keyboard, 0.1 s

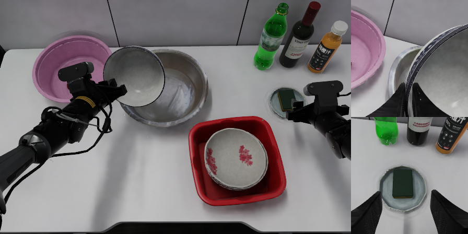R 330 728 409, -1 65 76, 100 -6 7, 57. L -181 667 434, 23 55 80, 93 -37 -1, 8. Camera 846, -2 89 45, 100 2 0

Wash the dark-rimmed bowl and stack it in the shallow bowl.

L> d21 f2 s16 k4 e1 l1 x8
